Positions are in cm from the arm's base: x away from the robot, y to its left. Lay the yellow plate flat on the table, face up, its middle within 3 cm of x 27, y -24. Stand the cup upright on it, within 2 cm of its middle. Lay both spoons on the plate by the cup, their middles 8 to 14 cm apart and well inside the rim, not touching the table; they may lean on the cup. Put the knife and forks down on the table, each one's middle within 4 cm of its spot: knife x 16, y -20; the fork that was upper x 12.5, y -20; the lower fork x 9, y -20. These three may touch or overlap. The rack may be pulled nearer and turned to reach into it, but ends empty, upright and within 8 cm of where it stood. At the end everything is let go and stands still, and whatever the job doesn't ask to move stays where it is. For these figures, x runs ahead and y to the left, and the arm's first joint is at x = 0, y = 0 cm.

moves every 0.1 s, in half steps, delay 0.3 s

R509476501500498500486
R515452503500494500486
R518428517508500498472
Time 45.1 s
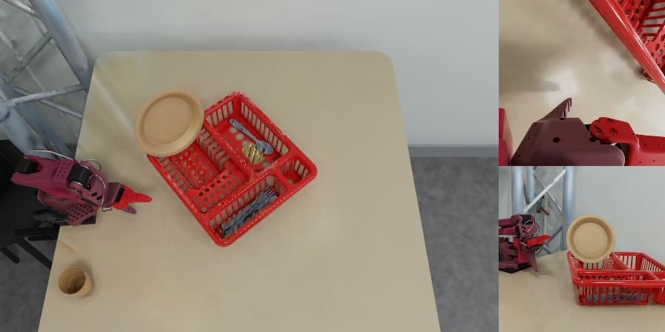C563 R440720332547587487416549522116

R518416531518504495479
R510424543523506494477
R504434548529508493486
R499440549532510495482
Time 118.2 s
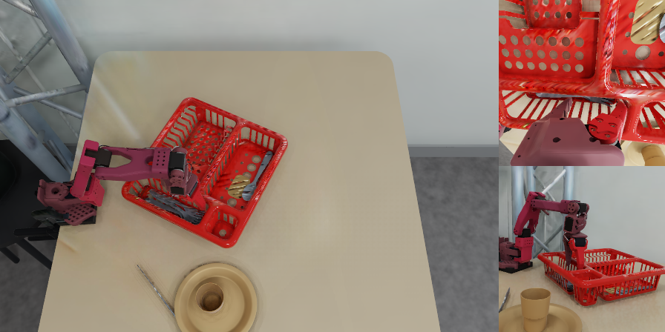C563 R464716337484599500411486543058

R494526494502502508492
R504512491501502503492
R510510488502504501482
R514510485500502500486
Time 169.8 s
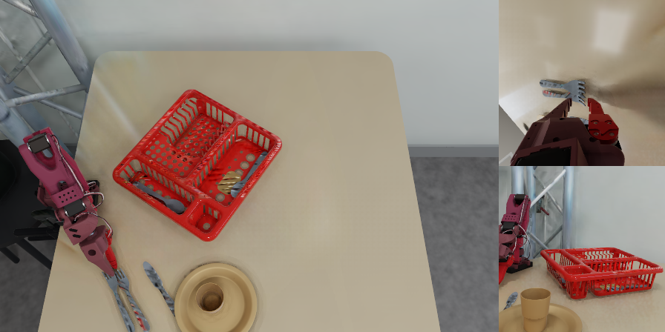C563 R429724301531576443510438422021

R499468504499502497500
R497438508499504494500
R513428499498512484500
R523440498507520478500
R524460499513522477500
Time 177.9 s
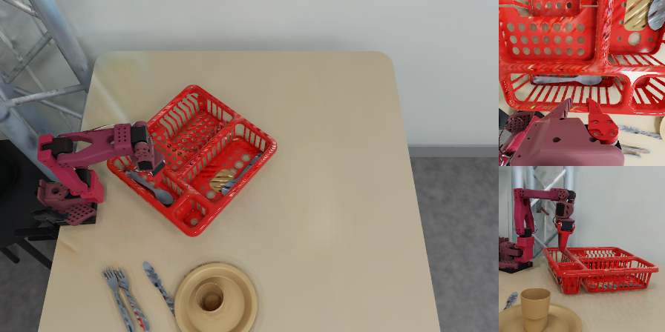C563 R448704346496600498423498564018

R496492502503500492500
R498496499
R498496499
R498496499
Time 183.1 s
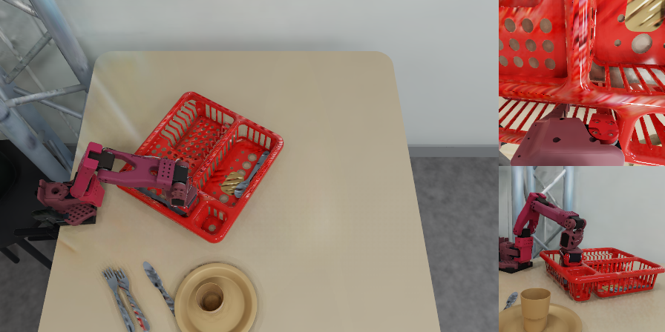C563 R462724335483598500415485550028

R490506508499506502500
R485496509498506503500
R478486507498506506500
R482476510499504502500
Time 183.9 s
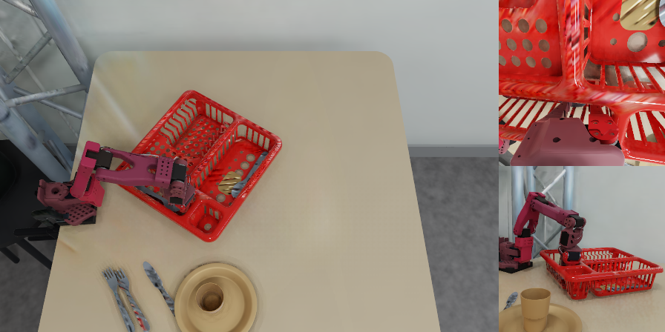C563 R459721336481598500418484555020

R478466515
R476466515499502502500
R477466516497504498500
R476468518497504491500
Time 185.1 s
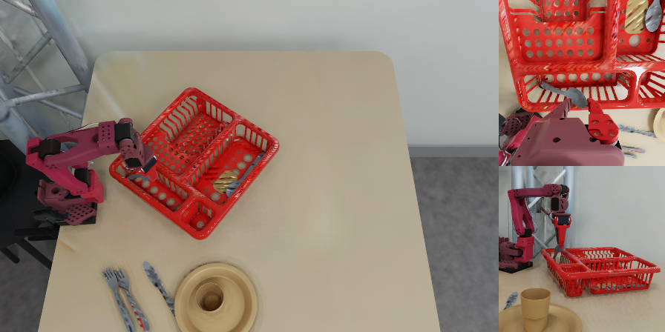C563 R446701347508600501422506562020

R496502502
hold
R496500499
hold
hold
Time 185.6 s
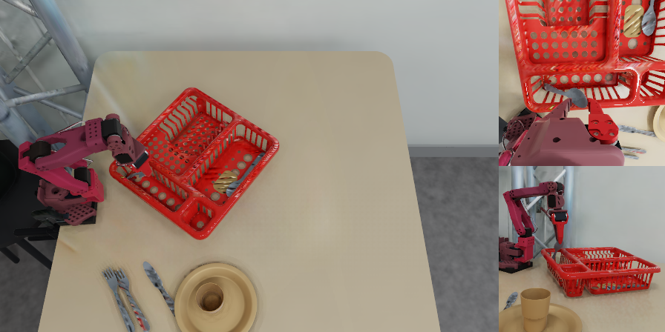C563 R446701347509600501422506562020

hold
hold
hold
R504498498499504502481
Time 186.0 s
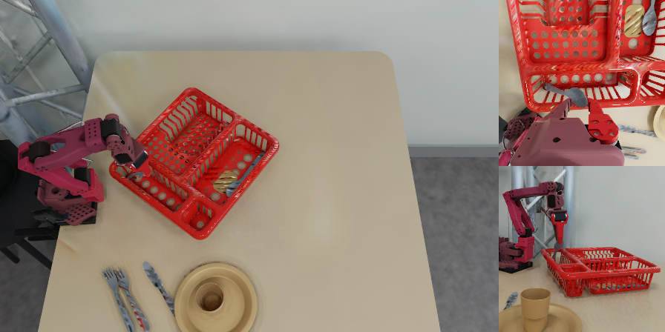C563 R445701347509600501422507562020

R506498494499506502481
R507484497502496487491
R506470502504484472495
R502464497504488464495
R498466489503494466500
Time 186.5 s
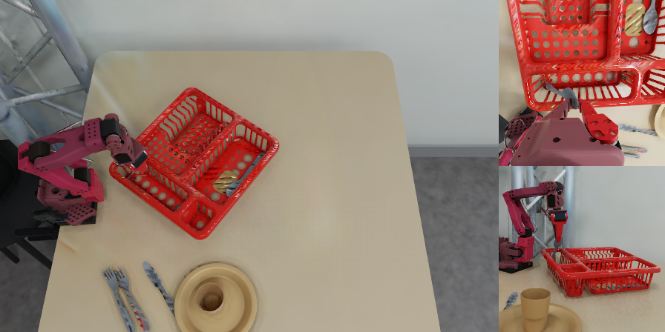C563 R445700347510599501422507562006

R497466486501496465500
R498466482500498464500
R499462480495496463498
R500458481494496462498
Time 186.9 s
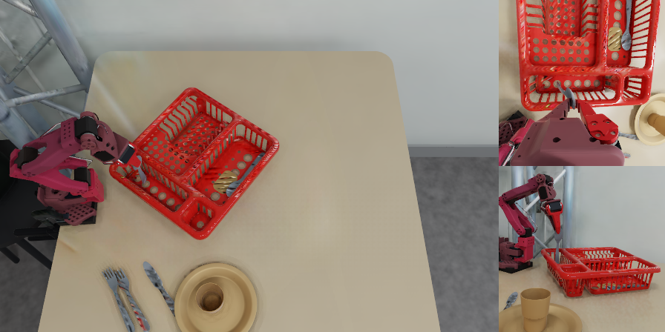C563 R445691346540592506423530556004

R499456480491498463498
R499454480487498465498
R502456482488498471498
R504462483488500478498
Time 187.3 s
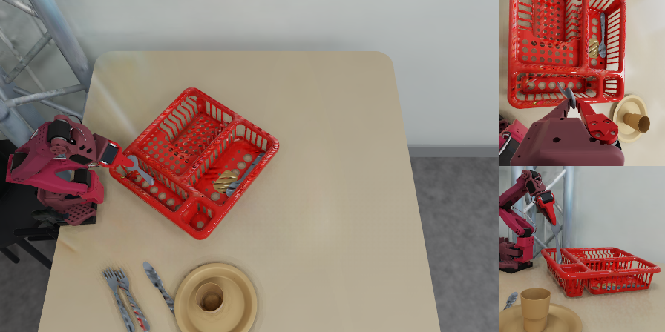C563 R444684343560580504430550551004

R502476489493502486498
R501490496499502494498
R501494496
R501494496
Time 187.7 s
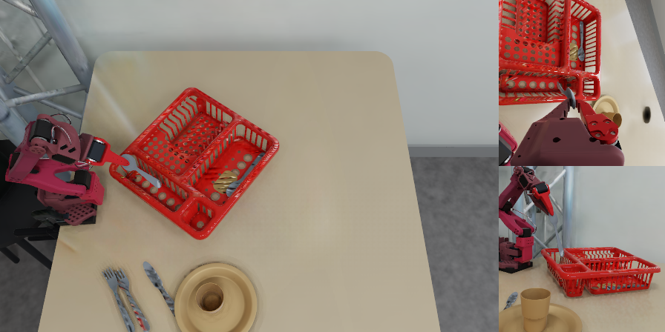C563 R445678341569573501436561546004

R501494496
R501496496
R502496497
hold
hold
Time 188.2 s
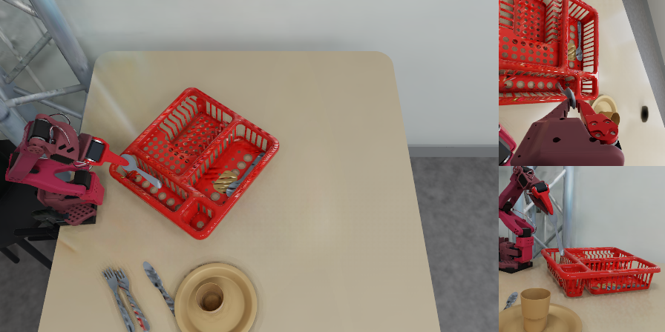C563 R445678340570572500437561547004

hold
hold
R510496481492506504498
R522494459483512508498
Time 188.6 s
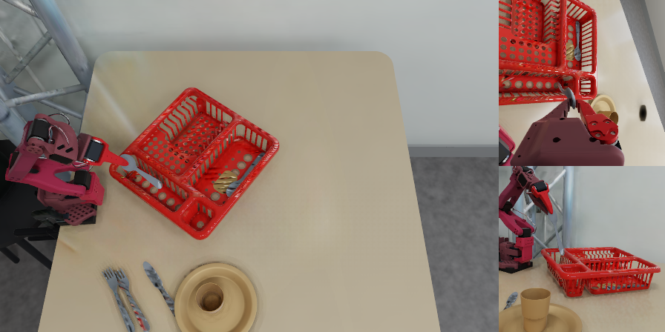C563 R445677339571570498438563547004

R531494446478512515498
R537492440477510516498
R531492449483506515498
R525498452481500521498
R523506446480492527498
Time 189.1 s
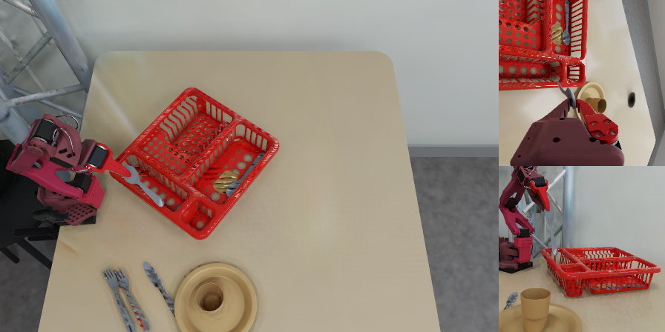C563 R449674330566573483438567541004

R517516456483486530498
R511522469484482528498
R505526477487480527498
R500528481490478527498
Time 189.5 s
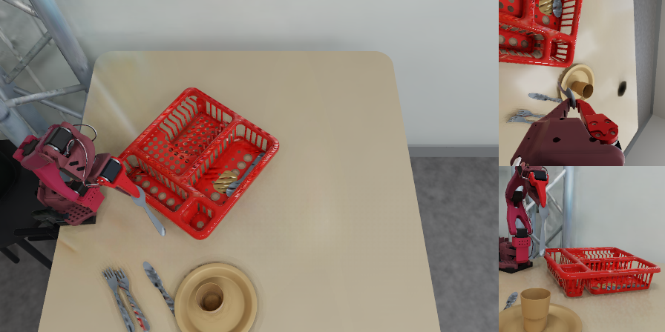C563 R454674319557578473425563523004

R497534486492476531498
R495540489495476533498
R493542493496474531498
R490542493498474532498
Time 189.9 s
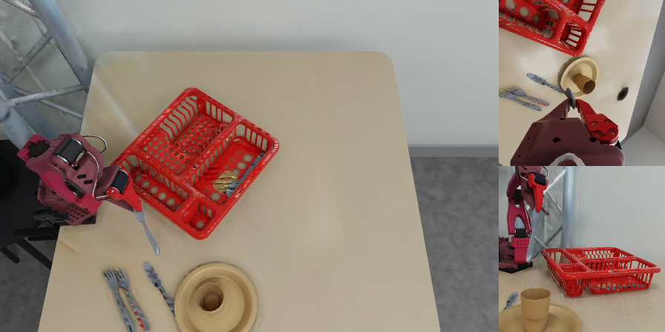C563 R454676316550582472415553504004

R493540493499474531498
R494538491500472529498
R494536491500470529498
R495536489501470527498
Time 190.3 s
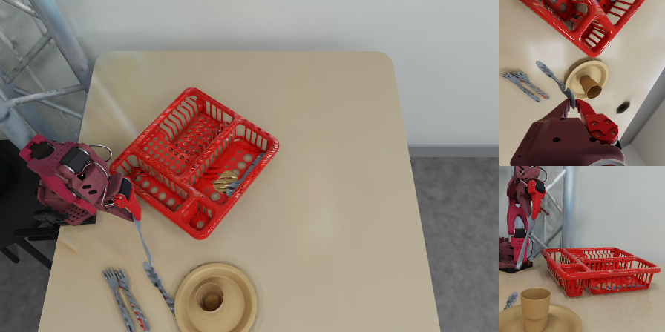C563 R453682314540588474409537483004

R495536489501470527498
R495534489502470526498
R499528487500468522498
R502522482498468518498
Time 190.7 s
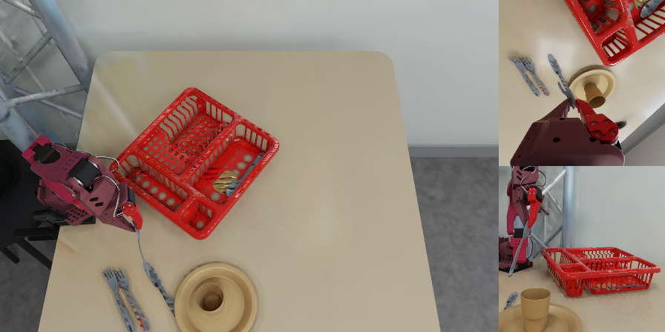C563 R452688311530593478411518458004

R503520481496468514498
R505520482496466514498
R506520480494466513498
R507516478493468510498
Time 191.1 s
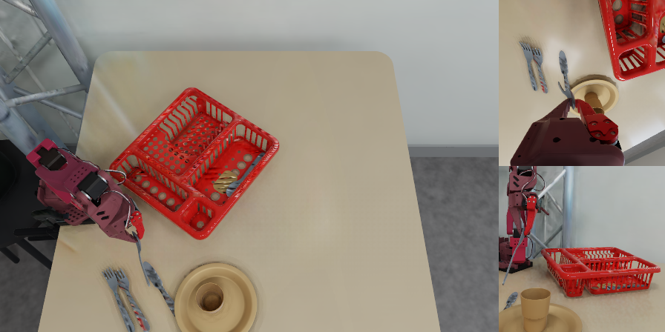C563 R451691308523595481423506436004

R510516478493468510498
R511516476492468509498
R511516476490468508498
R512518479489468505498
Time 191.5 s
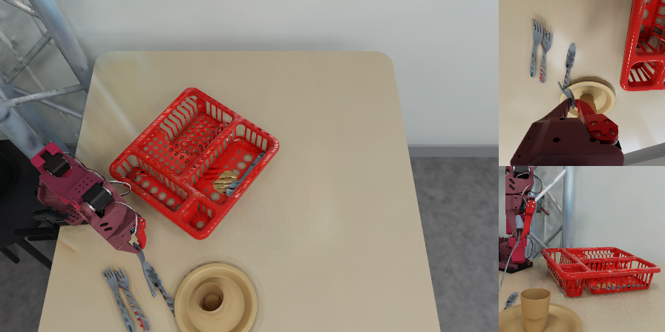C563 R453693304522595480442496419004

R512524479489468505498
R510530481490468508498
R512530482488470507498
R514530483486472503498
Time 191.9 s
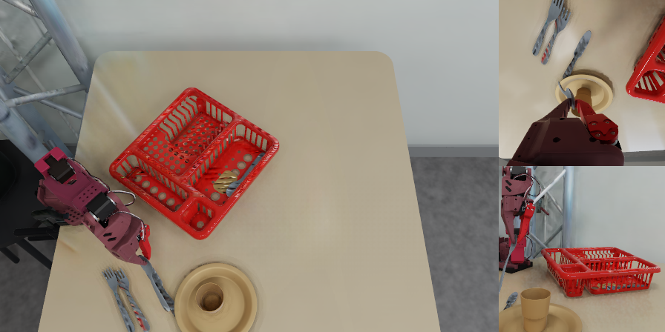C563 R456694299528592473464484408004

R515528481483474501498
R514526483479474498498
R515528484478476497498
R515530484476478496498
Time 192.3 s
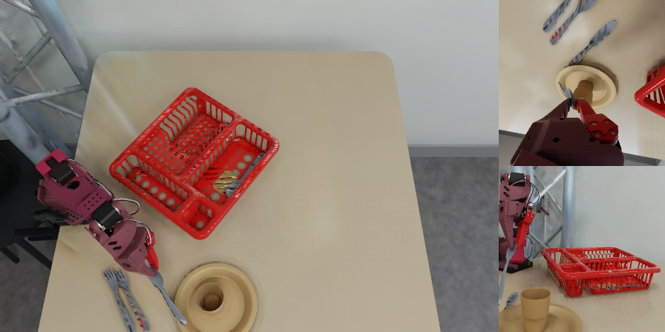C563 R460697294535587466484470406004

R519530486476478496498
R518530488476478496498
R519530489474480495498
R520534492476480496498
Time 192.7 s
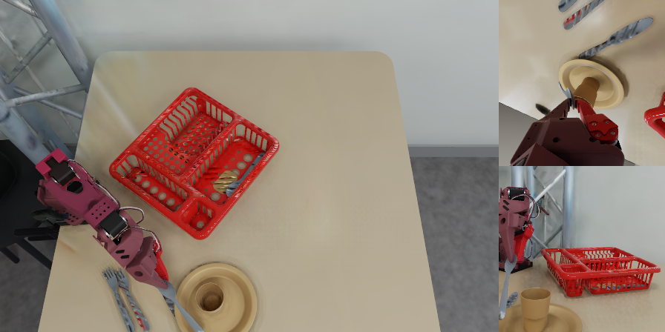C563 R464703290546578457498452412004

R519542493477480499498
R518558495480482501498
R508564503491490503498
R501560510502496504498
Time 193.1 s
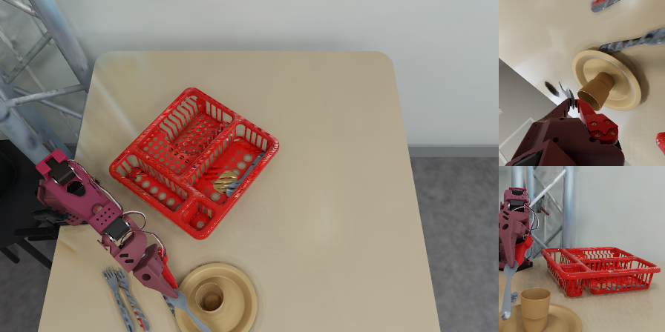C563 R468704286556564447504434425004

R498552511506498506498
R498546511506498506498
R498534511506498506498
R495532511506498506498
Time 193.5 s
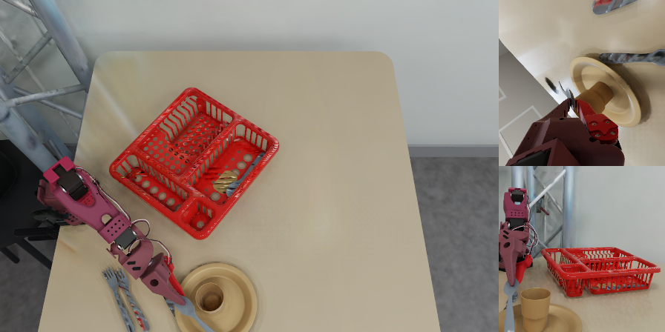C563 R469713285559560445505430429004

R498530511504498505498
R495536511506498506498
R495534511506498506498
R494534513506498506498
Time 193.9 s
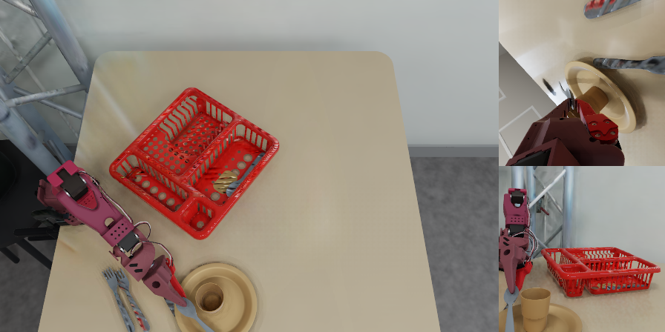C563 R469716285559559445505429429004

R495530511506498506498
R495526511506498506514
R498522511504498505512
R498520511506498506509
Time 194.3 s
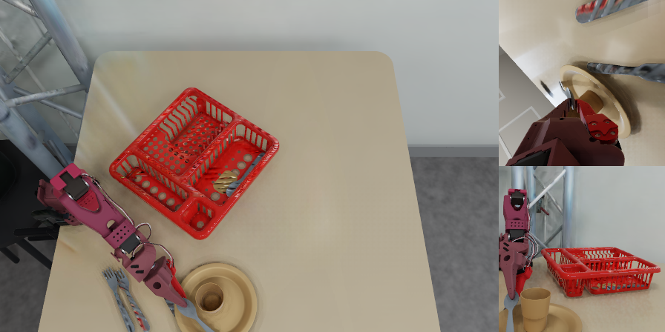C563 R469718285559560445505430429005

R495520511506498506500
R496518509504498505500
R498518511506498506500
R497512508
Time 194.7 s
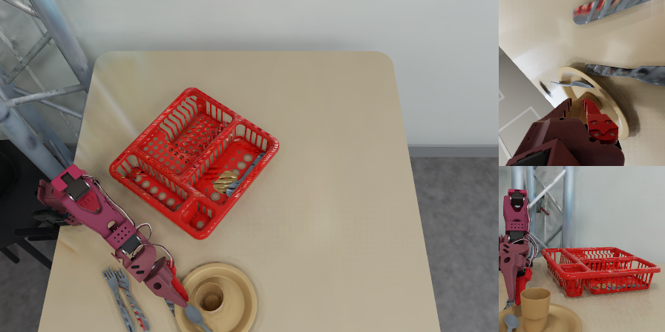C563 R469719285559560445506430429014

R498508506
R501506506
R501504503
hold
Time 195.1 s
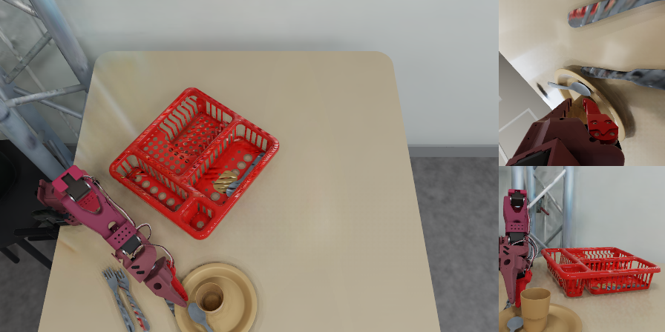C563 R468721285558562446507431428015

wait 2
R488472504500502500505
R476444508499504502505
R488430518507510490500
R503436528516516479500
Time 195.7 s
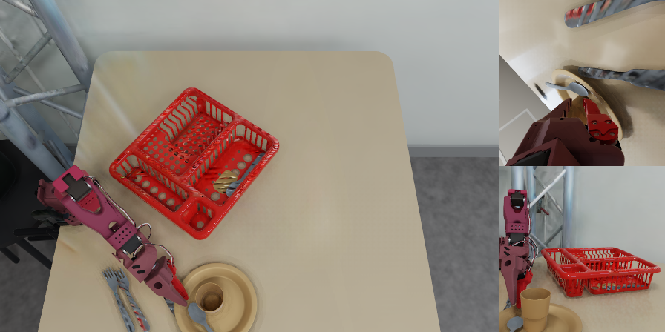C563 R467722287555565449510434426016

R506456530523518479500
R510466525523518479500
R513468523523518479500
R516464523521518478500
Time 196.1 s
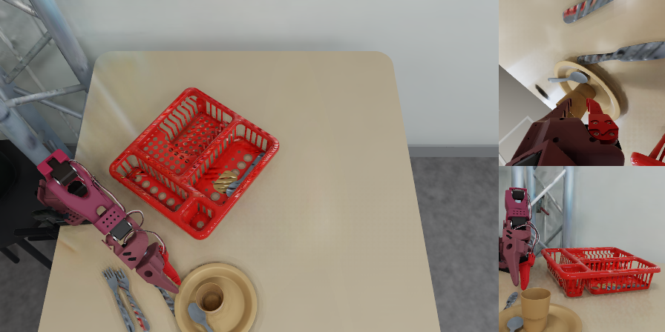C563 R466712293556567452499442418019

R515464524521518478500
R515466524523520479500
R515466524523520479500
R515464524523520479500
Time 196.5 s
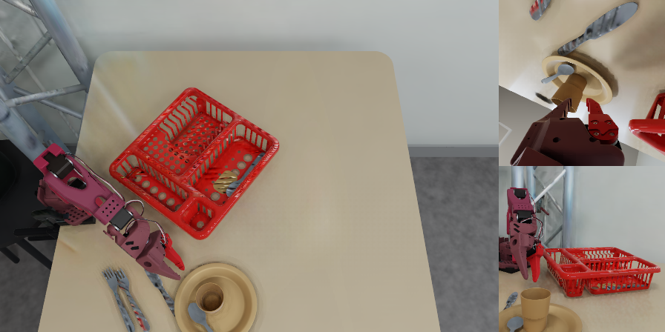C563 R467710300556572459479465409019

R516464527523520479500
R516466527524520482500
R514468526524520482500
R514466526524520482500
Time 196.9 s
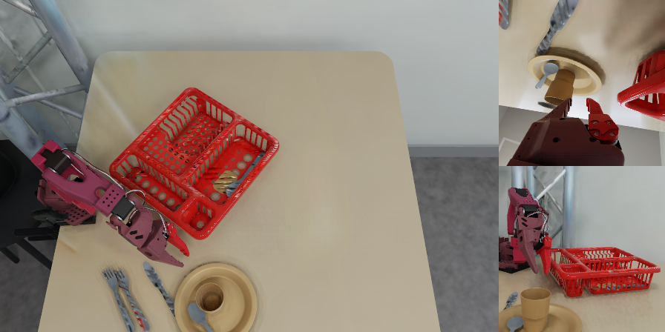C563 R469707305557574465464484408019

R516466527524520485500
R516468527524520485500
R515474529526522486500
R515482529527522489500
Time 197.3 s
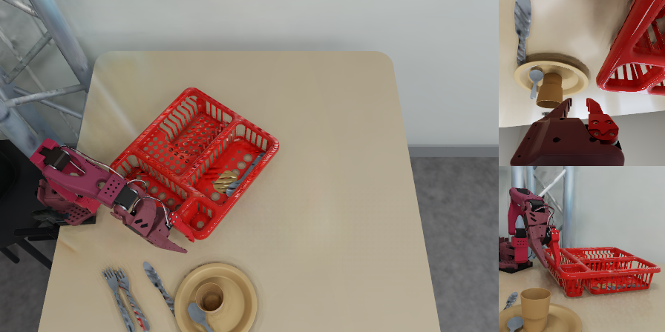C563 R472705311557577472450505414019

R516480530527522489500
R515482532527522491500
R516482530527522491500
R516486530526522493500
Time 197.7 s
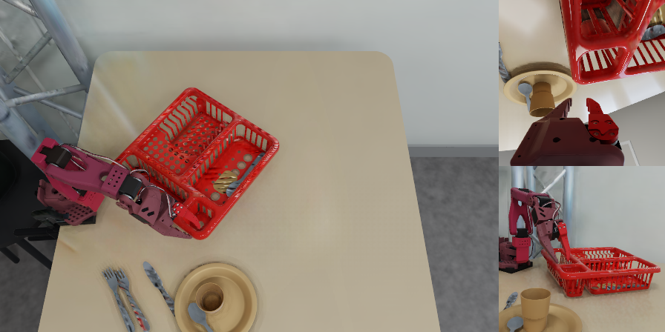C563 R475701319558578479436528429019

R516494530528522497500
R518496531528524497500
R517498533528524497500
R517498533527524499500
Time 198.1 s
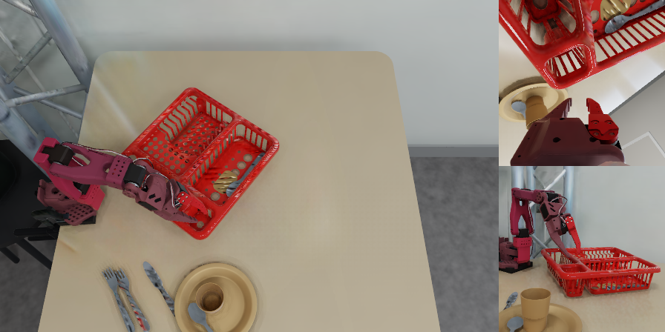C563 R478699324559580485428542445019

R520498532527524499500
R520500532527524499500
R519502534526524500500
R520502532525526502500
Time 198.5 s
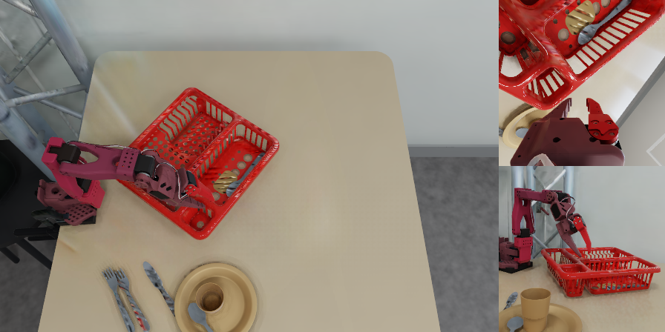C563 R482700332557582492420553472019

R520502532525526502500
R518502531525526502500
R518502531525526502500
R520502532524526504500
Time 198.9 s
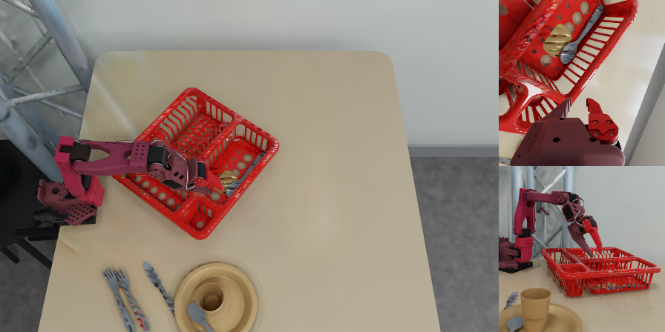C563 R486701339555584498416555499019

R520502532524528504500
R518502531521526504500
R511500517513516502500
R510498514512514500500
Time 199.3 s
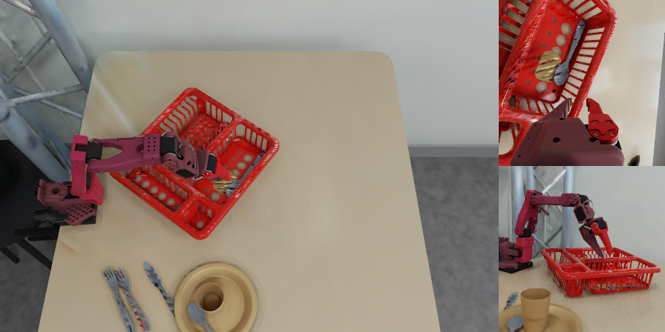C563 R489702346552585503417550525019

R511500517513516502500
R511500517511514502500
R508500513509512501500
R508498513510512499500
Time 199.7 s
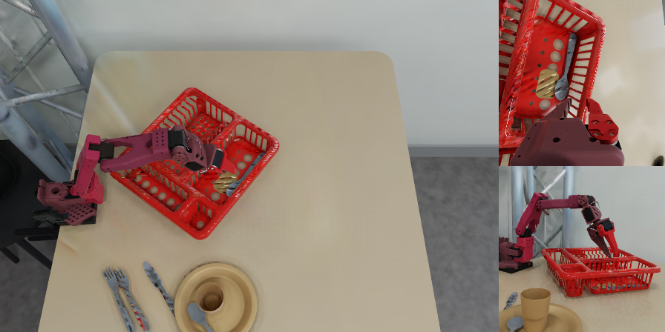C563 R491703350551586505419545538019

R507498512509514501500
R508500513509512501500
R506498509507508500500
R502498504
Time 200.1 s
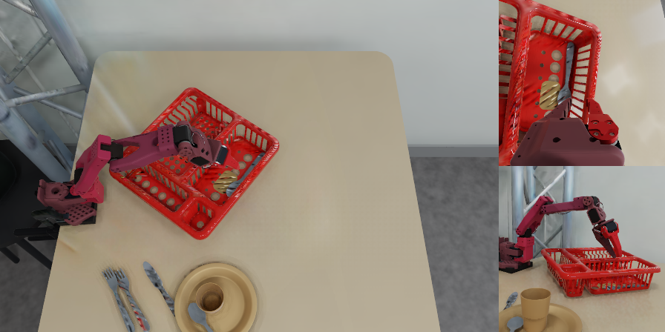C563 R493703352550586507423541548019

hold
hold
R502496501
hold
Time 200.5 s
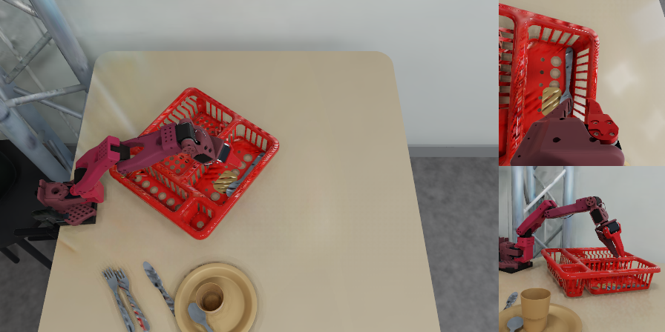C563 R493703353550586507423540550019

hold
hold
hold
R504526501501502503500
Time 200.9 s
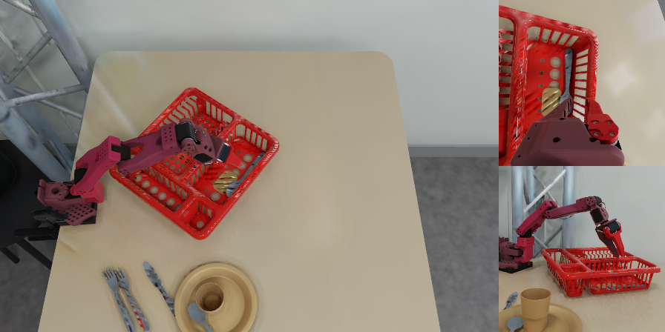C563 R493703353550586507424540551019

R509550501
R509568501499500504500
R506564502498500506500
R503544499
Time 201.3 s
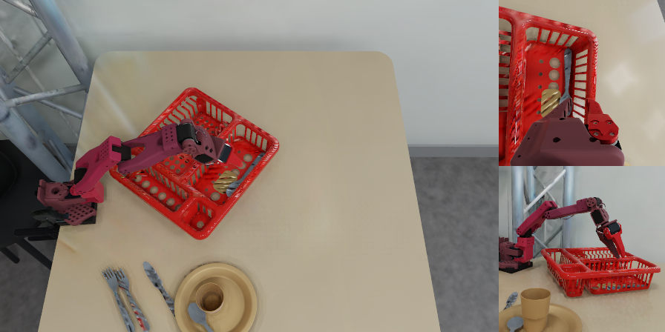C563 R495707353551586507424540551019

R504534501
R509532501
R506534502500502500500
R506522502
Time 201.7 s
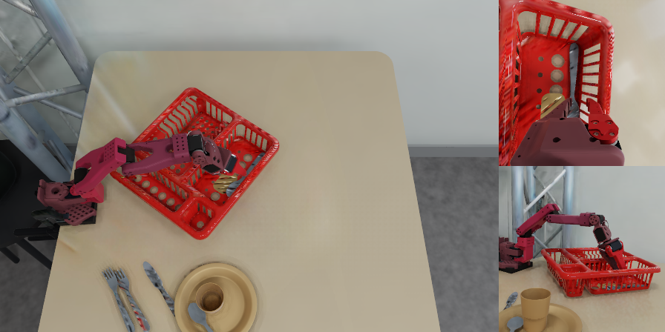C563 R496717353549587507423539551019

R503518499500500500500
R499520497
R499516497
R501510498
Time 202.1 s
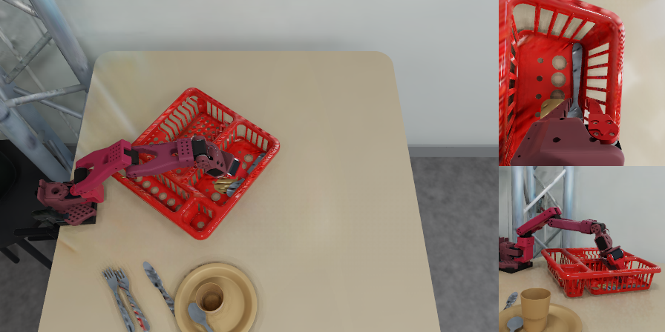C563 R497723354548588507423538551019

R501510496500500500492
R501506491499500502492
R501504491497500501484
R502506489497500501488
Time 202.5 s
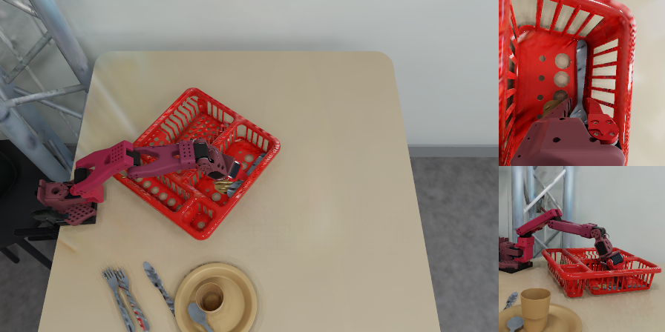C563 R497724354549587507423539551015

R499508490499500502495
R497508493
R499504494
R497506493
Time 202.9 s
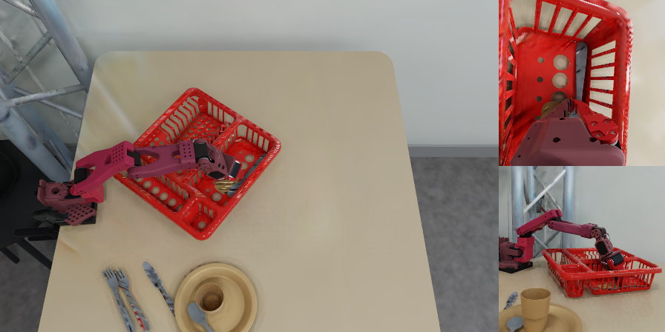C563 R498724354550586508424539551000

R497506493
R499506494
R499506494
R498504496
R498504496
R498504496
R498504496
hold
R500486500507512500500
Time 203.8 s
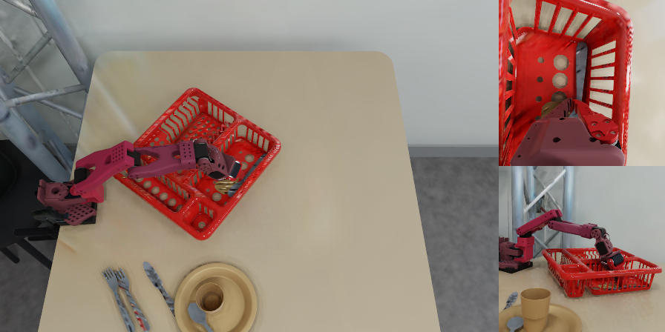C563 R498724354550586508424540551000

R500472500513524499500
R504478505515524495514
R511486509513520494514
R511494509509512494511
R509498508504502493500
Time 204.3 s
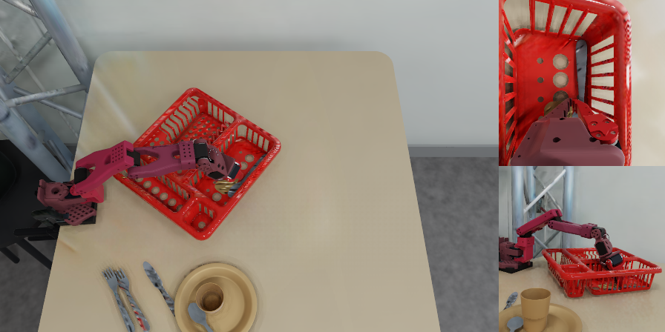C563 R497724354548587507430533563007

R504506508
R504502508
R503502502501500496500
R507504497
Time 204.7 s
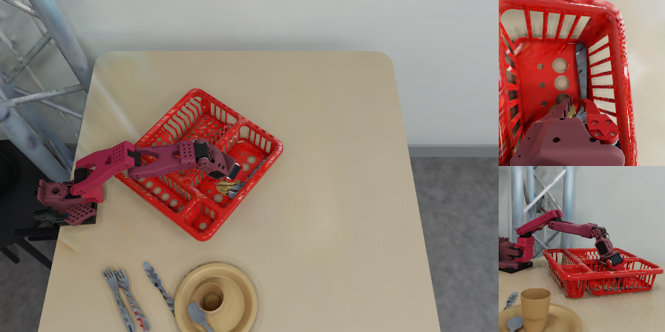C563 R498724354551586508433534566013

R504506493499500497500
R503504495
R499504497
hold
